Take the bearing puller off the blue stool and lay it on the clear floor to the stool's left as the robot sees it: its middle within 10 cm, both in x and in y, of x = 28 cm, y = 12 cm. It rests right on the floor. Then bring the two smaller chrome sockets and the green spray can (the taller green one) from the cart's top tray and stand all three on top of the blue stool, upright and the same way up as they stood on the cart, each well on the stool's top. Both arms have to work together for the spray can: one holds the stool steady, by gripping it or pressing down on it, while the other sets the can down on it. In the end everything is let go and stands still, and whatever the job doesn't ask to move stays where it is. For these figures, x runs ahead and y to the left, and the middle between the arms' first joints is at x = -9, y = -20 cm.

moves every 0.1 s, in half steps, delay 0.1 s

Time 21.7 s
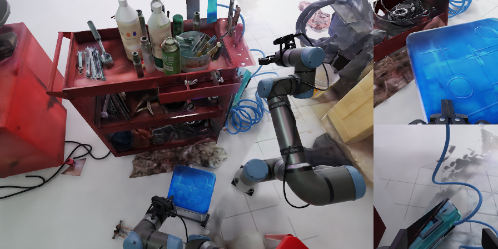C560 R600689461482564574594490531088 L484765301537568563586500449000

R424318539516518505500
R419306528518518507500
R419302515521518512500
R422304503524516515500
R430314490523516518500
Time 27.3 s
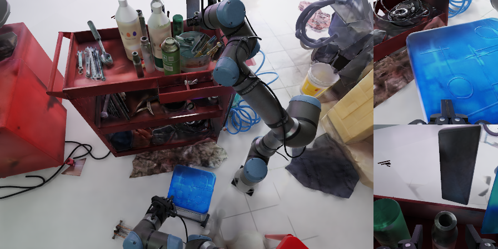C560 R510642459471557577594501534055 L484765301537568563586500449000

R498504504499500498460
R498502501500500500460
R500502500500500500463
R500500500500500500470
R500502500500500500469
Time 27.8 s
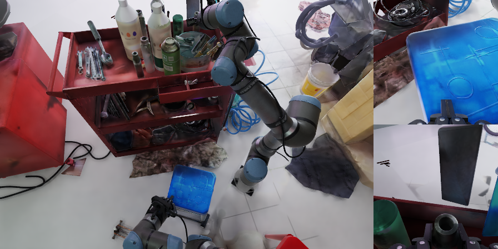C560 R510643460472558577594501534032 L484765301537568563586500449000

R500502500500500500469
hold
hold
hold
hold
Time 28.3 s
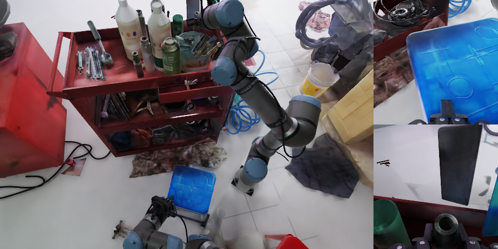C560 R510643460472558577594501534032 L484765301537568563586500449000

R500474500
R500446500
R498418501
R500414500
R493406488505496506490
R488404474508494511490
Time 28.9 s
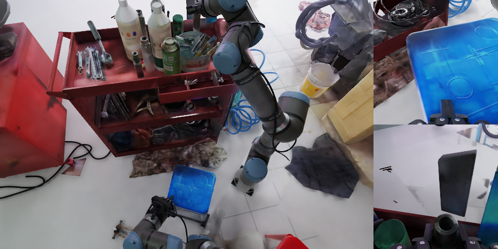C560 R510629460471558577594501534032 L484765301537568563586500449000

R480396453514488519490
R476392441518486524490
R476396421525484524490
R482400409528484521490
R484408402530484520490
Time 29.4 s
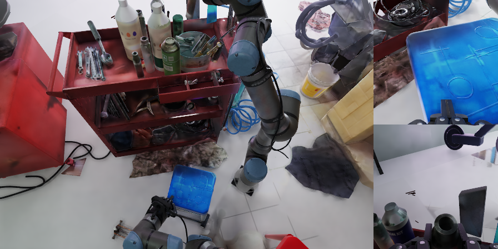C560 R504606447456541580589509544032 L484765301537568563586500449000

R483410403530484520490
R483412400530484520490
R483412400529484519490
R483414400529484519490
R483414400530486520490
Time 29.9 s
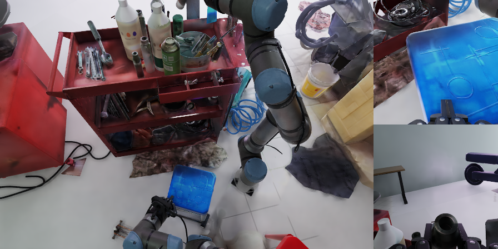C560 R500585424441514580581510558032 L484765301537568563586500449000

R486422411526486518490
R487432422522488516490
R493460458513492508490
R497484482505498504490
R504498502
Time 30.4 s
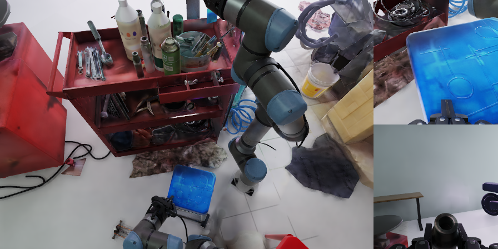C560 R496571407433494574574508567032 L484765301537568563586500449000

hold
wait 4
R498502497502498499490
R482512486503494498490
R457526469505486494490
R433542450509478488490
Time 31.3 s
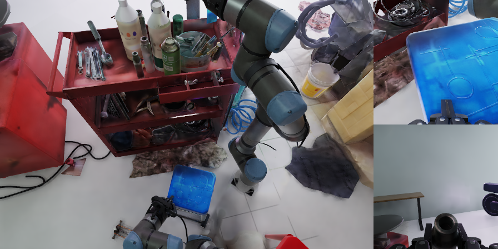C560 R495572405432494573573507568032 L484765301537568563586500449000

R418560434511472484490
R408582419511466482490
R401604404512462479490
R400628392512456476490
R404652382513452473490
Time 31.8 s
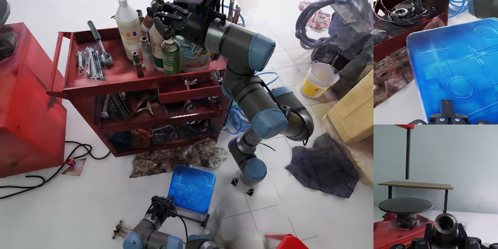C560 R475590388415499553553491584032 L484765301537568563586500449000

R415678372511448472490
R430700365512446469490
R451720364509446468490
R473734363505444466490
R497746365502444466490
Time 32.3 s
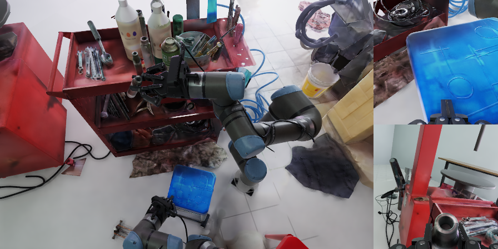C560 R458634357403518514510476597032 L484765301537568563586500449000

R521750370501446467490
R545750379499448468490
R565742389496450468490
R580728400495452469490
R591710415493456470490
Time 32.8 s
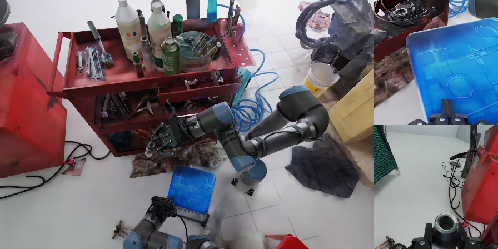C560 R466692329414543474462481591032 L484765301537568563586500449000

R596690428493460473490
R595664440492466476490
R587640453492472479490
R575610464492478483490
R556580475493482488490
